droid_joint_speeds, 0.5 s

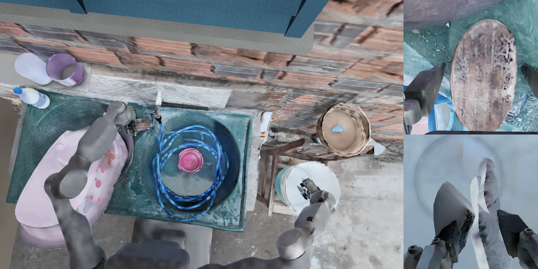R joints -125 -31 19 55 79 -2 -37, 392 -755 -110, 13 -15 -98, 61 -77 20, 41. L joints 130 74 -63 -57 120 -24 -62, 625 222 -2, 0 0 -100, 98 19 0, 79. Camera 418 -153 1349, 14 1 -99, 12 -99 0

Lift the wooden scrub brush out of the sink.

[-0.69, -0.05, 0.36, -0.31, 0.20, 0.11, 0.10, 1.00, 0.02, -0.02, -0.07, 0.01, 0.07, -0.03, -0.03, 0.75]
